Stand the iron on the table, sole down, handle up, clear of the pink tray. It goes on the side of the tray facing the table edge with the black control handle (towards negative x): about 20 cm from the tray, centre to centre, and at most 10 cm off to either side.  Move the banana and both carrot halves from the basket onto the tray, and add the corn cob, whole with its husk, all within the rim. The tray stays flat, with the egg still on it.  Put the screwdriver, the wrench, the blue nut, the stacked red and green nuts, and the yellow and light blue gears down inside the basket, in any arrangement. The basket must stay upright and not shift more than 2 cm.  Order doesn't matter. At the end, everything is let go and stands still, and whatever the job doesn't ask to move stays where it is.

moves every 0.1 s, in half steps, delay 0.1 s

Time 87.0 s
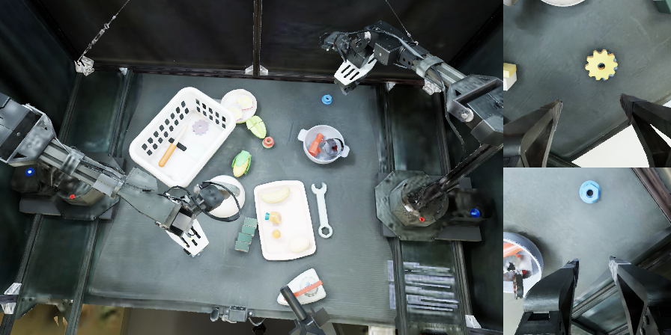C570 R574712384504600501571497570031 L460713277493600500568504426060

L515536485496500494500
L510540490
L506536492
L504522494
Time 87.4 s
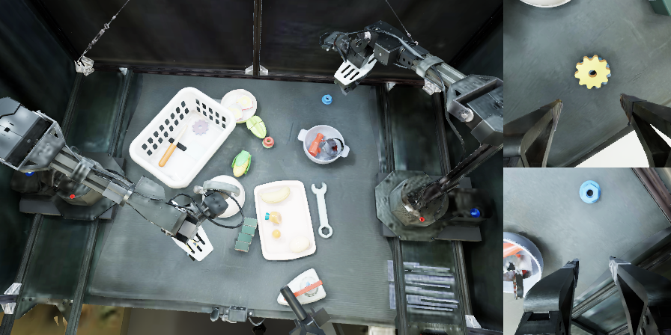C570 R574712384504600501571497570031 L462720275495600499568502426060

L504518494
L502518496
L504516496
L502514496
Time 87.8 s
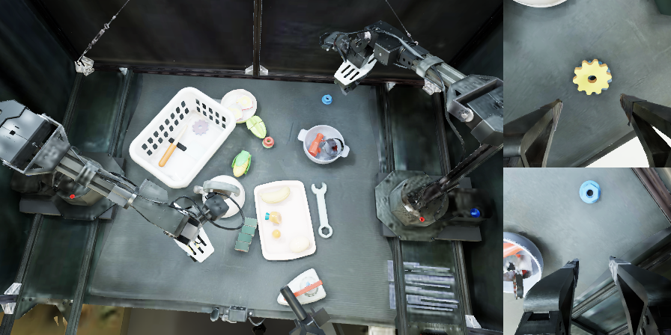C570 R574712384504600501571497570031 L462724275495600499568502426060

L502514496
L502514496
L502514496
L502508494
